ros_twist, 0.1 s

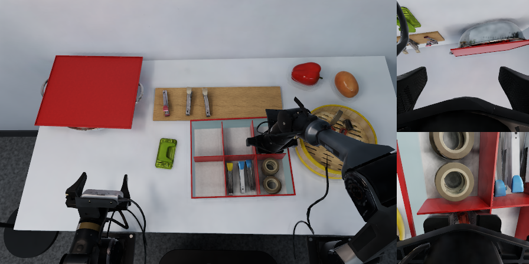R 293 -136 21, -1 17 -99, -3 99 17, 23. L 173 300 145, 93 3 -37, 2 99 12, 100. Camera 10 15 854, 38 6 -92, 2 -100 -5

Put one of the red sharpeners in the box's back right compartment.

right_twist: {linear: {x: 0.005, y: 0.000, z: 0.091}, angular: {x: 0.00, y: -0.02, z: -0.01}}
right_gripper: {position: 0.034}
left_twist: {linear: {x: 0.000, y: 0.000, z: 0.000}, angular: {x: 0.00, y: 0.00, z: 0.00}}
left_gripper: {position: 0.100}
